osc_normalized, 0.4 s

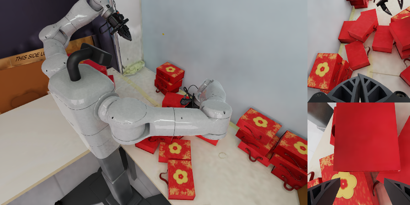R 365 -211 200, -43 31 -85, 89 30 -34, 56. L 461 269 517, 25 -63 -74, -97 -9 -24, 4. Camera -213 -501 980, 54 47 -70, 65 -76 0

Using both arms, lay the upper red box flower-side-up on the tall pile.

[0.003, -0.019, 0.004, -0.007, 0.000, -0.014, -0.25, -0.001, 0.006, 0.001, 0.000, 0.000, 0.000, 0.93]
